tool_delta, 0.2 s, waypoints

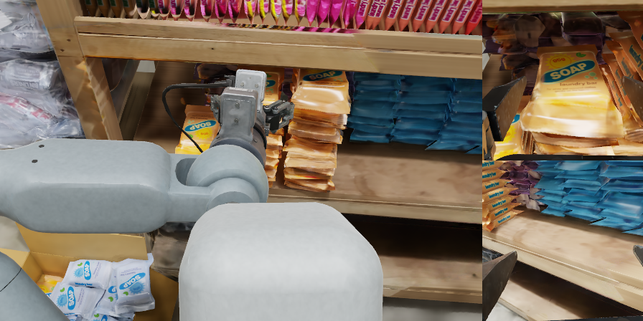R 465 685 452, -42 26 87, 90 2 43, 101. L 26 543 600, 14 34 93, 99 -1 -15, 83. Camera 800, 0 77 64, 100 0 0

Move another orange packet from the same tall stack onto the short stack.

L484499514500499500499
